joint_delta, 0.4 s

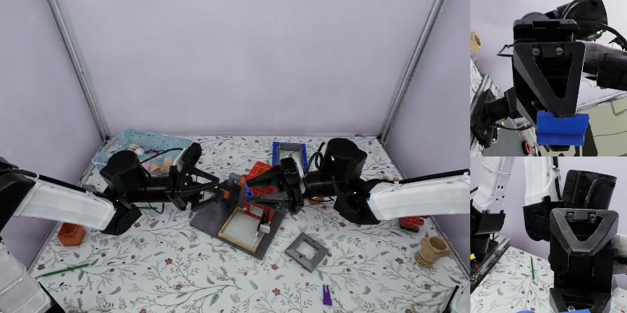R joints 43 94 47 48 -56 -19, 204 -11 260, -16 99 0, 93 15 35, 35. L joints -35 93 35 67 58 -79, 221 67 251, -7 -99 9, -33 11 94, 68. Camera -184 17 678, 77 1 -64, 1 -100 -1

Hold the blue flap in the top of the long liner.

R500500500500501500487 L444523558455437530505
